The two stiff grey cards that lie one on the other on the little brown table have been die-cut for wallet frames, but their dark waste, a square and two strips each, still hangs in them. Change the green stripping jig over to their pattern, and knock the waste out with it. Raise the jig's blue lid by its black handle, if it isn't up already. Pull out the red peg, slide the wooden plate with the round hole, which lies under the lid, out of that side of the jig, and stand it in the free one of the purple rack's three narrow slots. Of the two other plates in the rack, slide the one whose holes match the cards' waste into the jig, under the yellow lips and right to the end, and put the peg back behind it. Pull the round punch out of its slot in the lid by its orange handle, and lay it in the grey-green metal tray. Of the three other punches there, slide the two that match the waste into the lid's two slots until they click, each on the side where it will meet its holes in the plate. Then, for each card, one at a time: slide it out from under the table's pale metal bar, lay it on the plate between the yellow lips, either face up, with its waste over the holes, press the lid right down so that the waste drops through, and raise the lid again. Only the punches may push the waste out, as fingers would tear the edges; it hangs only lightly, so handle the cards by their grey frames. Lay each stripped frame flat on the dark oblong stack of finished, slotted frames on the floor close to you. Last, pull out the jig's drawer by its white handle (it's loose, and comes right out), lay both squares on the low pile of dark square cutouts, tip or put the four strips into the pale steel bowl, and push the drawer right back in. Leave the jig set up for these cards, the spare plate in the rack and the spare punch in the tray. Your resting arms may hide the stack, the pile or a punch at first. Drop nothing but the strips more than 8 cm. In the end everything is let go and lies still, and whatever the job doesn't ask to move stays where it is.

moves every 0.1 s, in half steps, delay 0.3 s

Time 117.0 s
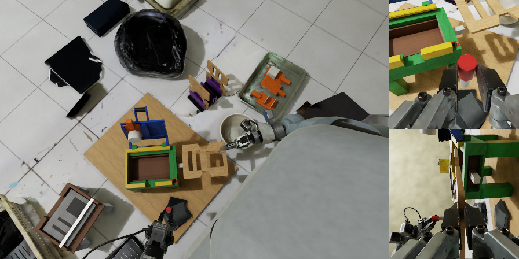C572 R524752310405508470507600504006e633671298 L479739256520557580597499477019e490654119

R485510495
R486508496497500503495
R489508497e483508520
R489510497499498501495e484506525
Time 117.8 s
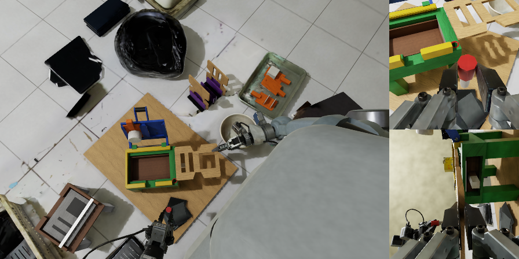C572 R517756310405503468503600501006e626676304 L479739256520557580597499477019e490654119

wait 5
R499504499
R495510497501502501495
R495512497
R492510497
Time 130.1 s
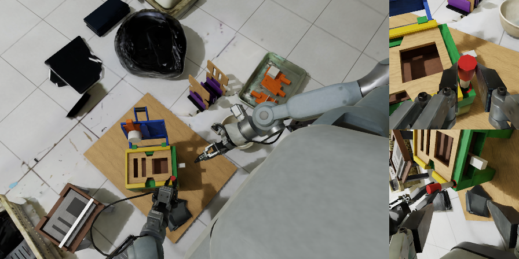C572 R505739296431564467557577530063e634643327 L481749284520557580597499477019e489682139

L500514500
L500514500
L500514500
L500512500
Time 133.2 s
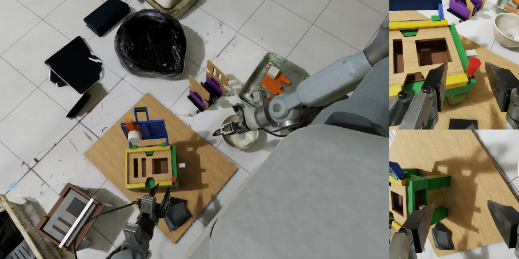C572 R526747325440580498578559522063e624616343 L472740276526553581596481481042e485676134

R536516540508510491500 L467486508499496487500
R534516534508510491500 L468486510501496486500
R540518553509514489500 L465484512498496480500
R548522556509516486500 L452482516498494480500
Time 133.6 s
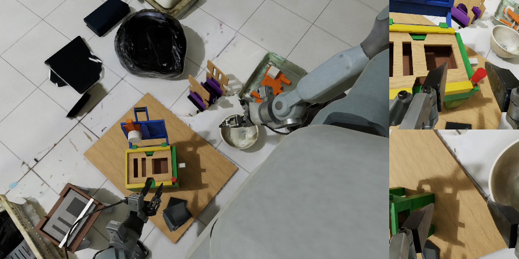C572 R533751334447584508584552517063e620612346 L466736278531549581593468484042e481679137

R534516544508510491500 L465488512499496487500
R532514541506510492500 L465490512501496486500e464500514
R541516555509514489500 L464486516501496480500e455498516
R545518562511516488500 L455492516497496481500
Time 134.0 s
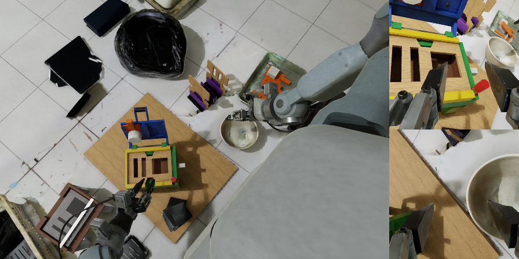C572 R540754344454587518589544512063e619611347 L459733280534546582589456487042e477681142

R532514541509512492500 L471494513498496486500
R530512546509512492500 L469492514499496484500
R538516554509516489500 L464488516500496479500e454494517
R543518563511518488500 L454486520500494479500e444488518
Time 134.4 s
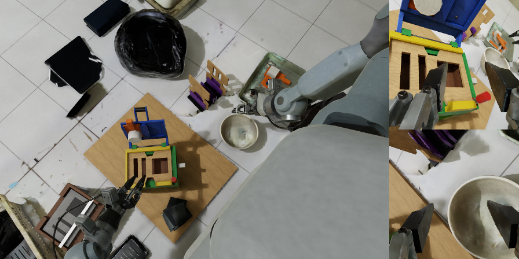C572 R548757354462589527593537506063e621613346 L452731284537541583583445490042e470682145

R529512544507510493500 L467498511496496487500
R527510548507510493500 L471496513498496486500
R538514557510514491500 L464490516498496480500e458490519
R542516565512518489500 L455488519500496479500e448486523
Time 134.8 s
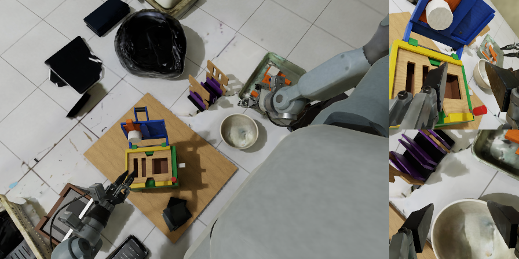C572 R555760363472589535595531499063e625618342 L446728287540536584575434493042e462681149

R527510545509512492500 L465498509498498489500
R524510548507512493500 L471496513498496486500
R537514556510516491500 L465488518500496479500e463490522
R545518562512518489500 L456486520498494477500e453484526
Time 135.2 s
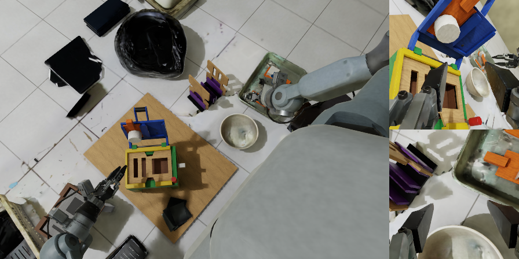C572 R562763373482588543597524491063e630625337 L438726290542531585566425495042e455680153

R530514543506512492500 L467498511496496487500
R530512543506512492500 L487502504
R540514553509514489500 Le475478496
R545518559511516488500 Le469470493
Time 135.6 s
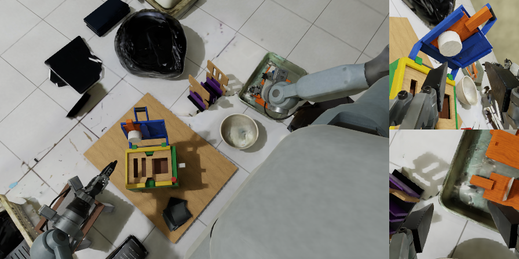C572 R569766382492586550597518483063e633634332 L432723294543526587555417498042e450678157

R530514543509512492500e501542480 L503506497
R530514543507512493500e498544483 L504504499
R541516552508514491500 Le478476496
R545514565511518488500 Le472470496
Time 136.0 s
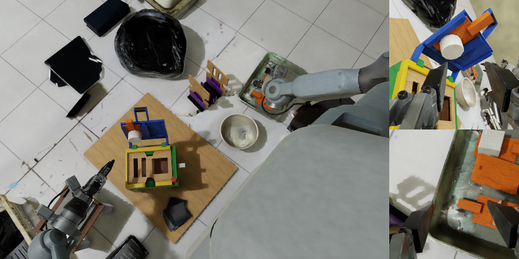C572 R576768392503583556596513475063e633642329 L432724294543526587555416498042e446675157

R530512543508512491500 L502504496
R529514541506512492500 L504502499
R540518550509514489500 Le480480499
R545518559511516488500 Le476474500
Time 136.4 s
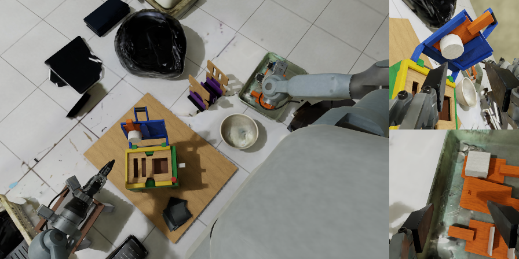C572 R584771402514579560594508466063e631651326 L432724294543526587554416498042e442671156

R533514540506512492500 L503502497
R533512543506512492500
R541516552509516489500
R542518553511518488500e458556495 Le480480502
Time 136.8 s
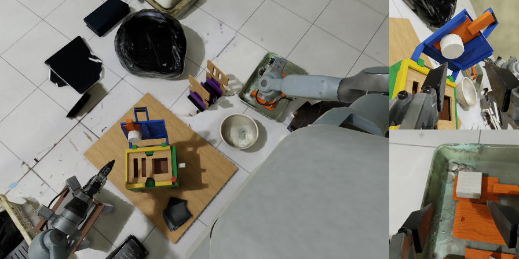C572 R591774411525574562591504458063e626660325 L432724294543526587554416498042e440668156

R529512536506512492500e471538494 Le476476503
R524516527503508495500 L501504499
R524516532506508495500
R519516524504508496500
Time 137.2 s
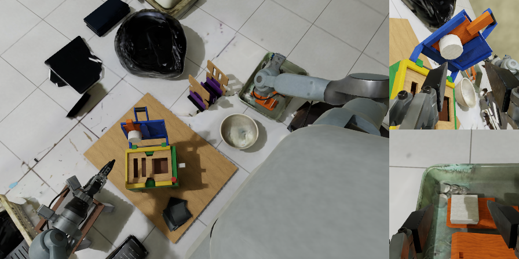C572 R598777420536569563586501450063e620667325 L431723294543526587554416498042e438666156

R511520509 Le487486504
R505522506 Le484482503
R503524500 L500504497
R503518500
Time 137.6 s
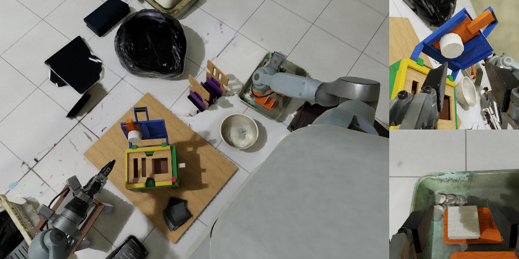C572 R601780425541566563584500446063e616672325 L432723294543525587554416497042e437665156

R501516501
R501516501
R501516501 Le487486504
R501514501 Le486484505
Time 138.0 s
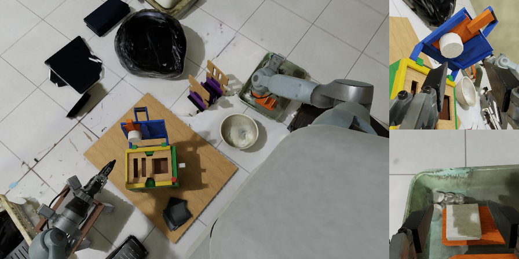C572 R601784425541566563584500446063e613675324 L432724294543526587554416498042e435662156

R501508501
hold
hold
hold
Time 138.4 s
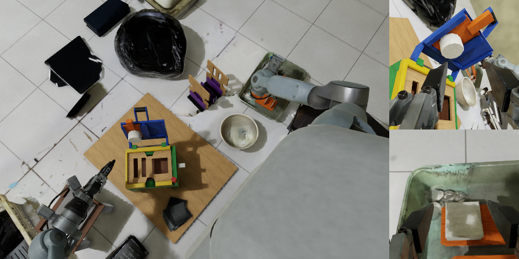C572 R602786425541566563584500445063e611676324 L432724294543526587554416498042e434661156

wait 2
R501516499500502497500
R503528497
R503522497
R508516500
R504518502
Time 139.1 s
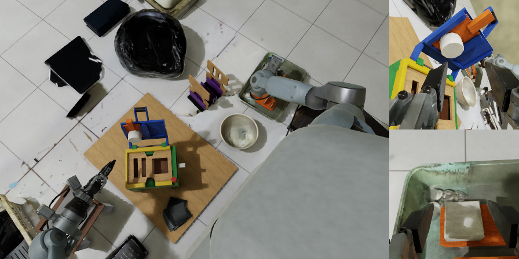C572 R601789425542565563584499445063e609678324 L432724294543526587554416498042e434661156

R501522499
R503514500
R503512500
R503512500
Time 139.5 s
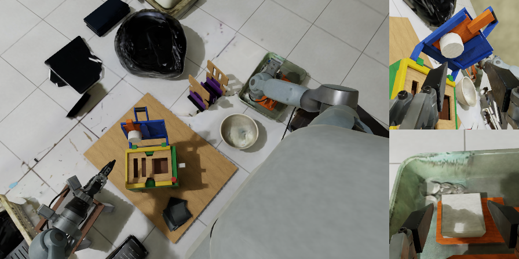C572 R602793425542565563584499445063e606681323 L432724294543526587554416498042e434661156

R500514500
R501514501
R500508500500502500460
R503502500501502499460
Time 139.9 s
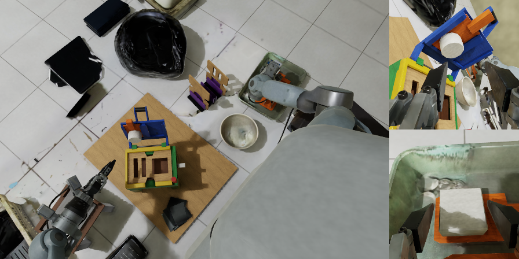C572 R602796425542565563583499445063e603682323 L432724294543526587554416498042e434661156

R503500500501500499460
R501500499500500500460
R501500499500500500460
R501500499500500500460
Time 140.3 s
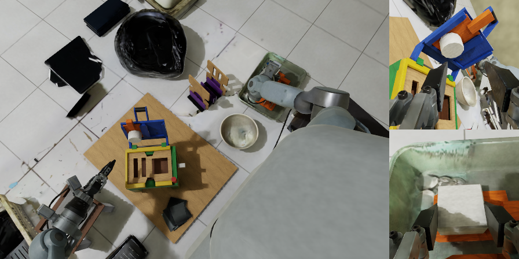C572 R602797425543565563583499445048e601683323 L432724294543526587554416498042e434661156

R501456499
R501410499
R490400498501496501490
R474418486501492501490
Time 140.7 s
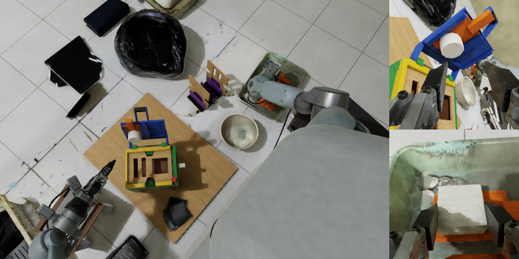C572 R603794424544565562583498444048e605681324 L432724294543526587554416498042e434661156

R464436465501486499490
R457440455501482499490
R445440436502476496490
R436434426503470495490e552450489
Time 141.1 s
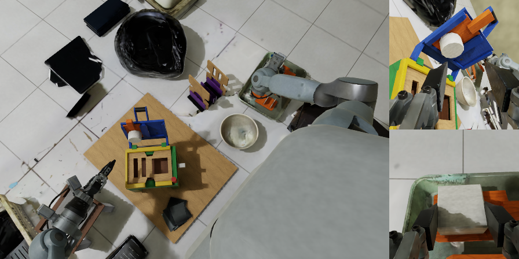C572 R600776422541563566585498448048e618670325 L432724294543526587554416498042e434661156

R431436417502468496490e546450488
R435436416502472496490
R434432420502472496490
R431434417502470496490
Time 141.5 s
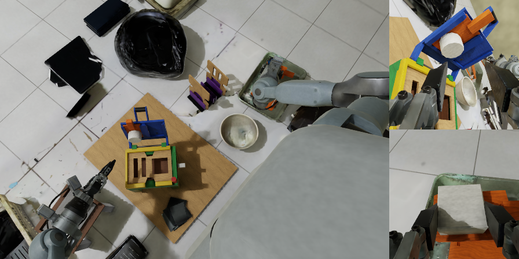C572 R589762409531560574594495465048e627659325 L432724294543526587554416498042e434661156

R434436417503468495490e523458498
R434438414500468494490e522468491
R437438414500470494490
R432432421503468495490
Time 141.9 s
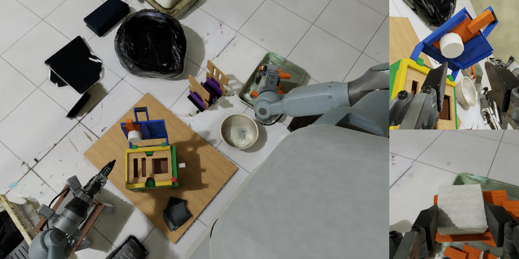C572 R576747394516556582599492486048e632648326 L432724294543526587554416498042e434661156

R431438420505466493490
R432440418503464492490e512482492
R434446420503464492490e513486488
R437446427505466493490
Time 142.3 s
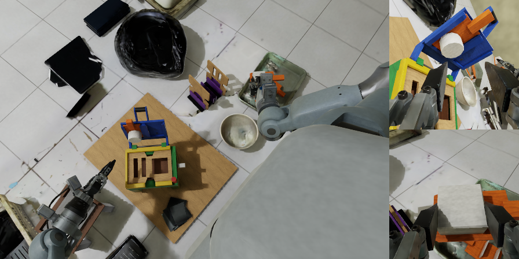C572 R562733379500552586599487508048e635642326 L432724294543526587554416498042e434661156

R444456437503468492490
R449464446503470492490e509490492
R462474461503478495490e514496482
R464476463504478496490
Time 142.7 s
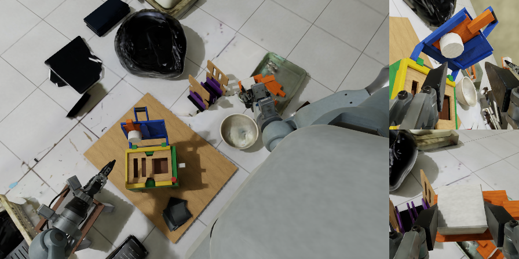C572 R549722366481549585592479533048e637639325 L432724294543526587554416498042e434661156

R454470461507472493490
R468482467505478493490
R465482467505478493490e509496489
R453476462508472491490e509496486
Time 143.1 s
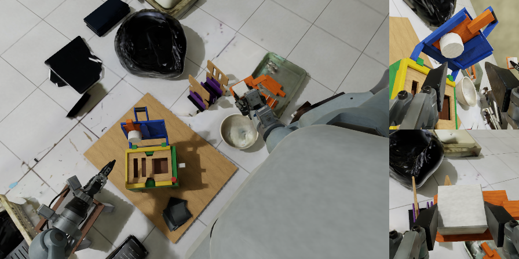C572 R540716358467546583583472548048e638638324 L432724294543526587554416498042e434661156

R467480473504480496490
R463480474507480496490
R450476465510472491490e503500495
R465482473506480495490
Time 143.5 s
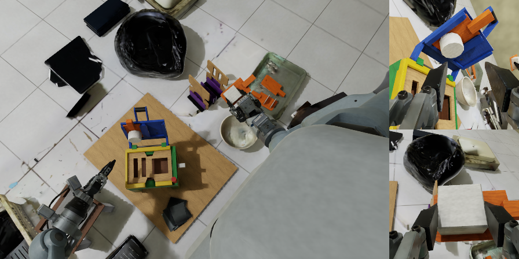C572 R532713352456544578573466560048e638637324 L432724294543526587554416498042e434661156

R464480478509480495490
R448478469513472491490
R464484478507482496490e500506497
R463486480509482495490
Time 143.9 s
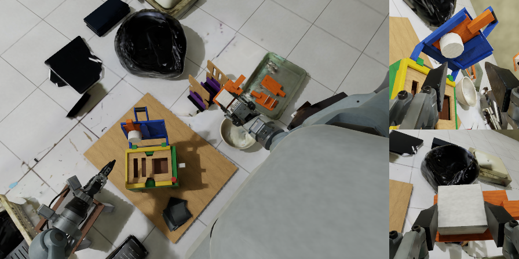C572 R524709346445542573559457569048e638637324 L432724294543526587554416498042e434661156

R448482472516474491490
R438480470519472491490
R435482470520472490490
R433484474522472488490
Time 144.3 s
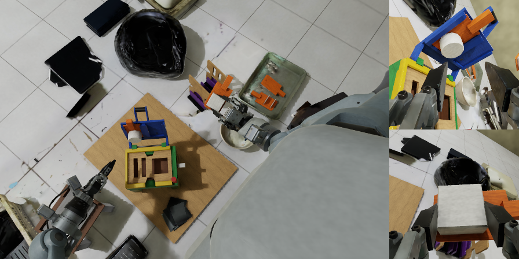C572 R514706341435539566543447573048e637639324 L432724294543526587554416498042e434661156

R433488477523474490490
R460492488514486495490
R460496488514488495490
R441496483525482491490
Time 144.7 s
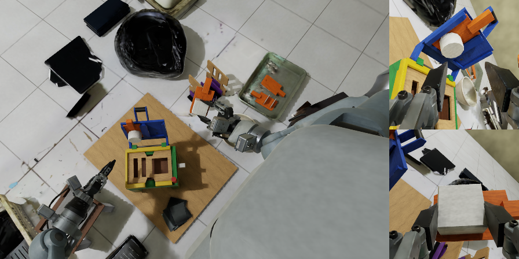C572 R500703334425535557522432570048e635646324 L432724294543526587554416498042e434661156

R459496491516488497490
R458498492517490495490
R441502485527486492490
R457500491517492495490
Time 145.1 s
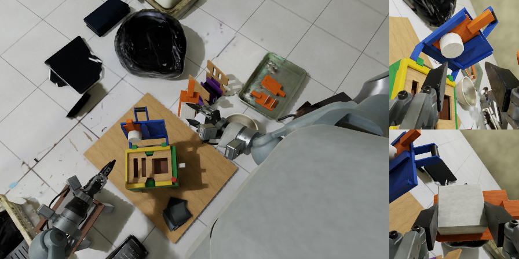C572 R492702332422531554513424563048e631656322 L432724294543526587554416498042e434661156

R456506493519496494490e505588380
R445508496529496493490e486602368
R464514502519500494490e482566414
R462516502520500495490
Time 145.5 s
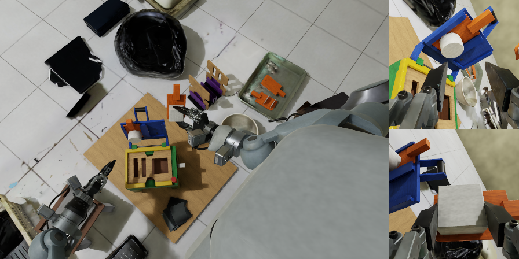C572 R481701328418526551504413550048e627667315 L432724294543526587554416498042e434661156

R448512499529500496490
R455514495520500498490e460550453
R465516497514500498490
R469514498516500497490
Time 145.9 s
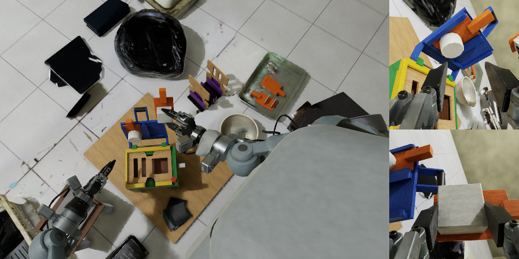C572 R471703328419518555500405532048e622681299 L432724294543526587554416498042e434661156

R470512497514500498490e472528460
R475510496511500498490e480524445
R490518501
R499518501
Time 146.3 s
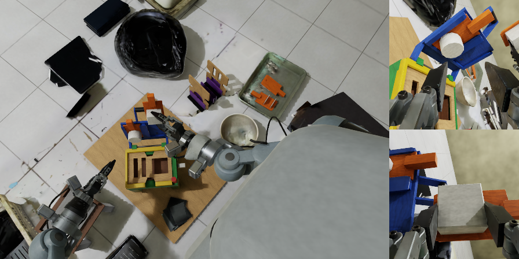C572 R463705326418513556499402520048e615688293 L432724294543526587554416498042e434661156

R500516500503500500490e501506450
R499516499e499506436
R505524503
R504518502
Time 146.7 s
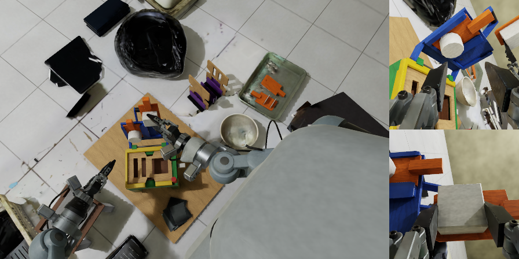C572 R461708325418511556498401517048e613691286 L432724294543526587554416498042e434661156

R501508501e499502466
Re500500467
R507504505
R503500503
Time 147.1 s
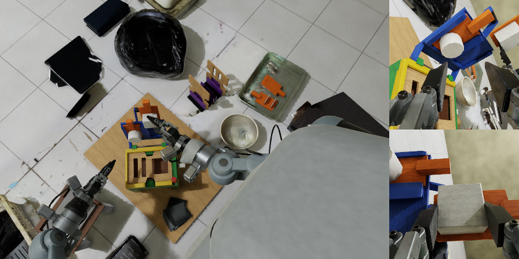C572 R461711325418511557498401517048e612692279 L432724294543526587554416498042e434661156

hold
hold
hold
R504502502
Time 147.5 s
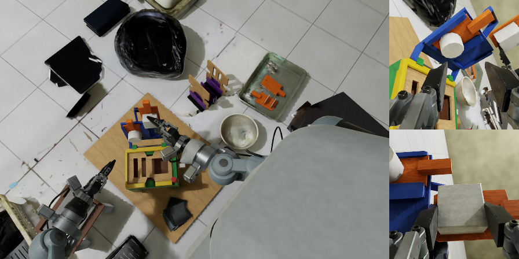C572 R461711325419512557498402517048e612692275 L432724294543526587554416498042e434661156

R504506502501502499490
R504510499e495500456
R503512497e494500449
R508518500
R505518503
R503516500
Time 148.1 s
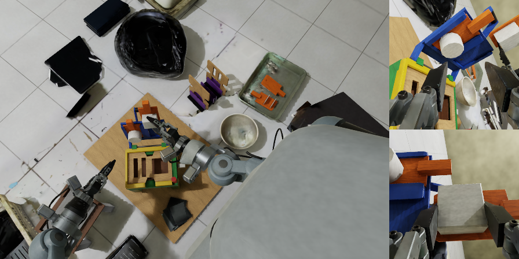C572 R462712325419512558498401517048e612693272 L432724294543526587554416498042e434661156

R501518499e495500480
R501516499e494500478
R504518499
R503512500
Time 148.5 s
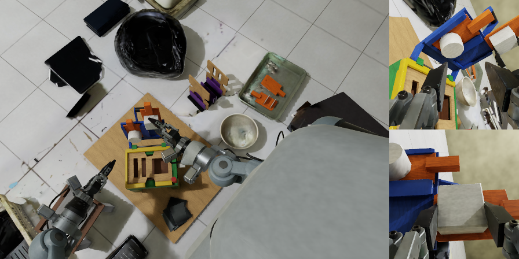C572 R462715325419512558498401517048e611693268 L432724294543526587554416498042e434661156

R501506499
hold
hold
hold
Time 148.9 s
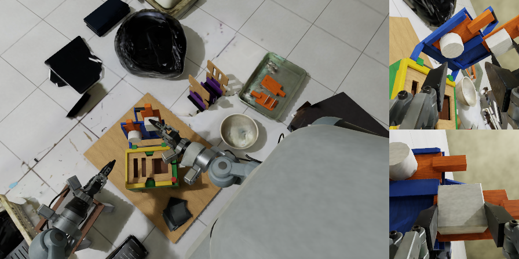C572 R462717325419512558497401517048e610693266 L432724294543526587554416498042e434661156

R502528496500502500490
R502552490
R502572487
R502564487
R500544492
R500536494e495506512
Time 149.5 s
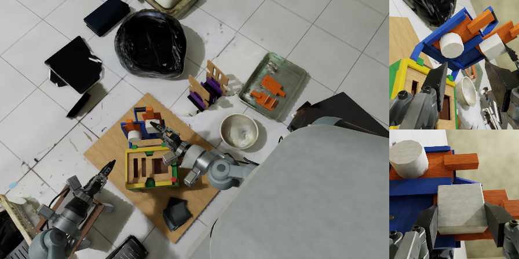C572 R463724324420511559498401516048e609693265 L432724294543526587554416498042e434661156

R500534494e495506515
R499534493
R500528494
R500520497
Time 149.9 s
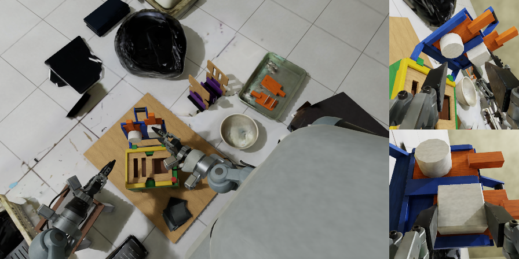C572 R463732322420511559498401517048e608694265 L432724294543526587554416498042e434661156

R500518497499500499490
R500518497
R499518496e496504514
R499518496e498504515
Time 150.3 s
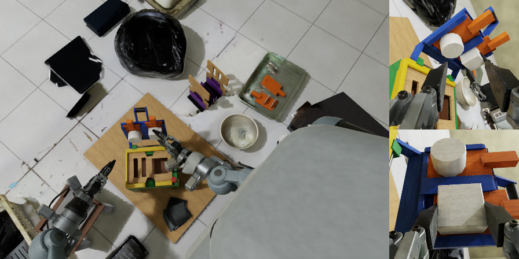C572 R463736322420512559498401516048e607695265 L432724294543526587554416498042e434661156

R499510496
R500500497
hold
hold
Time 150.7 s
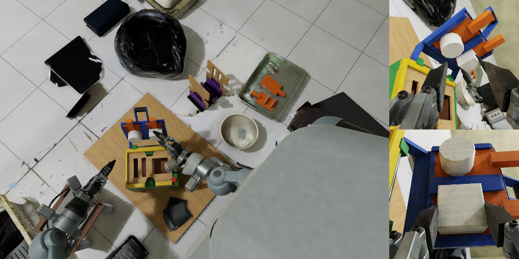C572 R463738321420512559498401517048e606695267 L432724294543526587554416498042e434661156

hold
hold
R499500499499500501516
R499500499499500501516
R500500497500500500513
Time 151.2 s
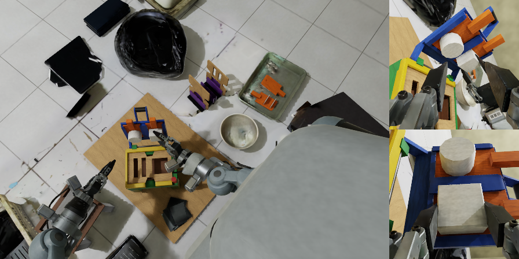C572 R463738321420512559497401517048e606695267 L432724294543526587554416498042e434661156

hold
hold
hold
hold
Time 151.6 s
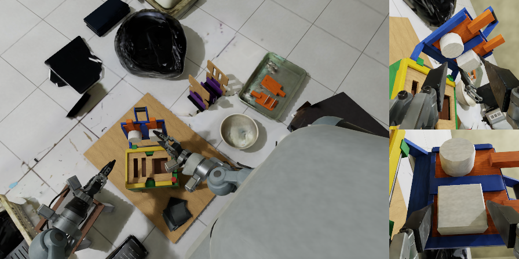C572 R463738321420512559497402517062e608694268 L432724294543526587554416498042e434661156

R529500496500488500500
R559498490500474500500
R555502499500480497500
R545494500501484499500 L508496515501498516500
R546488494501480501500 L515492529500496533500
R542486502500484500500 L528482537501498537500e495482488
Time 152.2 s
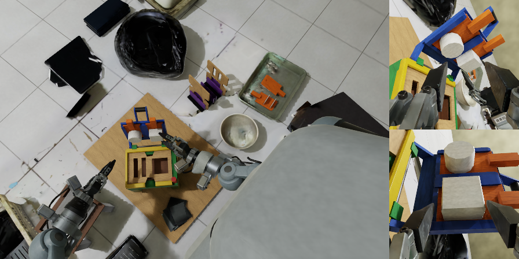C572 R471739319414513548494402517062e617689274 L432724294543526587554416498042e433660156

R528476504500490500500 L529480536502500536500e496486493
R512450505500492500500 L532482533501500534500
R508434506500494500500 L529484533501498534500
R501442507 L524486521500500521500
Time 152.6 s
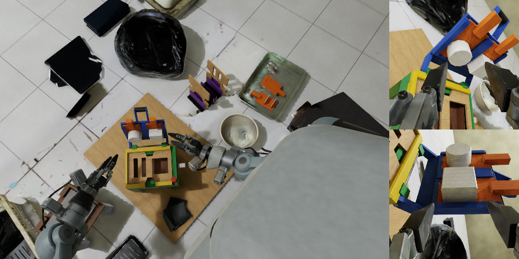C572 R478735318408512538493402516062e626682281 L433723300532536588575433501042e433658155

R498446507501498501500 L522490518502500517500
R498436510500496500500 L517494522500498524500
R495426512 L524490524500498521500
R488428516498502504500 L526486525502498523500
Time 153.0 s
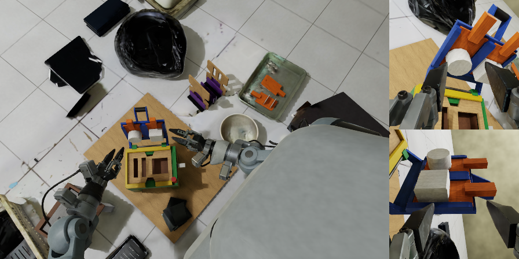C572 R479725319407513535492402516062e630677285 L436721305522542588586450503042e433658154

R479430519497504505500 L521488527500498527500
R479436519498504504500 L526488525502500523500
R470438524498508507500 L523488525502500523500
R462440526497512508500 L519492524500498524500
